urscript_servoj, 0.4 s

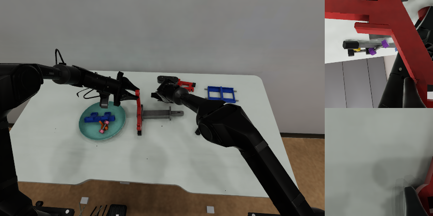R joints 34 159 -129 -29 41 56, 522 -7 15, 49 -3 -87, -4 -100 0, 32. L joints 0 132 -84 -72 60 -41, 447 123 133, 14 -83 -54, 99 8 14, 32. Camera 10 -9 658, 58 3 -82, 6 -100 0
servoj([0.5886, 2.7816, -2.2500, -0.5012, 0.7204, 0.9854]) # right
rq_move(174) # right
servoj([0.0049, 2.3064, -1.4604, -1.2562, 1.0504, -0.7207]) # left
rq_move(174) # left

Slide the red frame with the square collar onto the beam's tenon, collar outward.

servoj([0.5620, 2.6527, -2.0863, -0.5137, 0.6893, 0.9941]) # right
rq_move(255) # right
rq_move(255) # left
